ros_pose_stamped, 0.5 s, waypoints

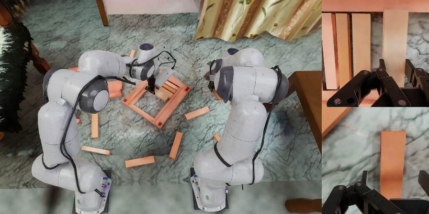R 549 -436 27, -2 -3 -100, -24 97 -3, 80. L 518 -32 74, -10 -12 -99, -79 61 1, 35. Camera -129 -30 1114, 46 -3 -89, -3 -100 2
right_pose: {position: {x: 0.5486, y: -0.4359, z: 0.0271}, orientation: {x: 0.119, y: -0.993, z: 0.014, w: 0.011}}
right_gripper: {position: 0.0805}
left_pose: {position: {x: 0.5180, y: -0.0319, z: 0.0740}, orientation: {x: 0.441, y: -0.894, z: 0.031, w: 0.072}}
left_gripper: {position: 0.0354}

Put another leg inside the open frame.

right_pose: {position: {x: 0.5583, y: -0.4355, z: 0.0234}, orientation: {x: 0.124, y: -0.992, z: -0.002, w: 0.001}}
right_gripper: {position: 0.0802}
left_pose: {position: {x: 0.5274, y: -0.0428, z: 0.0530}, orientation: {x: 0.442, y: -0.893, z: 0.038, w: 0.076}}
left_gripper: {position: 0.0004}
